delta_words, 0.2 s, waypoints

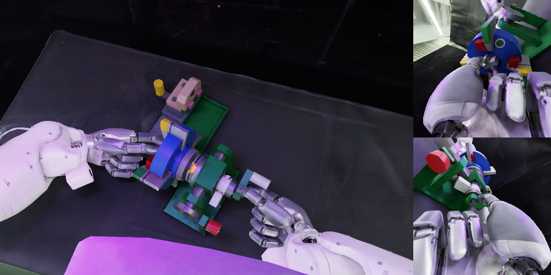R 71 686 179, -85 7 52, -18 -97 -17, 23, tips -43 -78 197, -41 -110 199, -21 -75 99, -2 -79 92, 15 -87 82. L -102 695 266, 91 -18 -38, 33 87 38, 39, tips -49 73 199, -48 124 200, -20 75 102, 0 77 96, 19 83 84. Camera 796, 0 92 40, 100 0 0

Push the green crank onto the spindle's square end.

R left 3 away 2 tipaway 0 close 23t500501500i500501500l500500500 L near 1 tipleft 1 close 39t500499500i499501500m500500500r500500500
